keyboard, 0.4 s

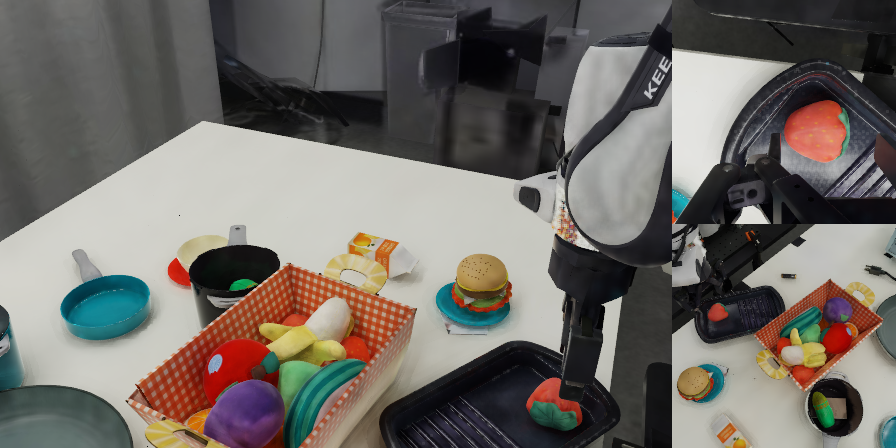R 247 484 505, 3 100 -4, -30 -3 -95, 70. Camera 556, 0 52 86, 100 0 0

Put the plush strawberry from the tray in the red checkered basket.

> d1 f19 s1
